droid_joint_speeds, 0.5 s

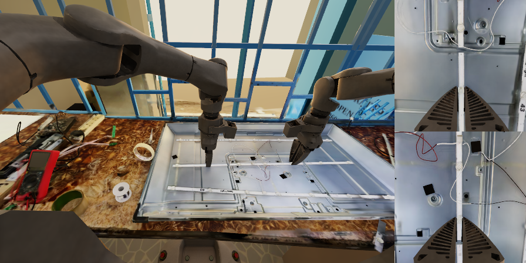R joints 24 -62 -134 -87 19 -16 63, 274 -406 26, 0 0 -100, 100 3 0, 12. L joints -14 4 115 -76 -58 61 -43, 261 -26 26, 0 0 -100, -100 -3 0, 14. Base. Camera -219 26 545, 81 -1 -59, 0 -100 1

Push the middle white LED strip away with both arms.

[0.03, 0.09, -0.09, 0.09, 0.09, 0.06, -0.04, 0.91, 0.00, -0.04, 0.03, 0.09, 0.04, -0.05, -0.06, 0.90, 0.000, 0.000, 0.000]
